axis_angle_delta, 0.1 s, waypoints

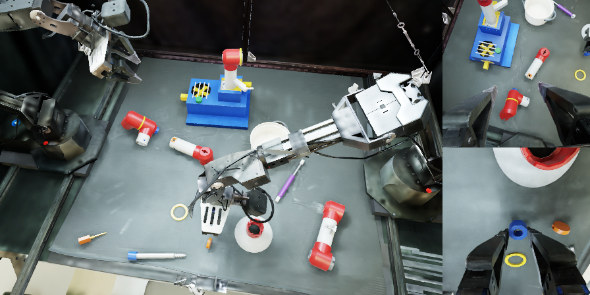R -158 12 29, -1 2 -100, -100 0 1, 25. L 84 230 265, 20 -59 -78, -95 -32 0, 59. Camera -426 -59 777, 53 9 -84, 15 -99 -2

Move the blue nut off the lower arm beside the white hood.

right position: 0.1 -0.3 -1.0; rotation: -0.85 -0.49 -0.19 1.0; gripper: 0.0
left position: 0.0 0.0 0.0; rotation: 0.26 0.66 0.70 0.3; gripper: 5.9
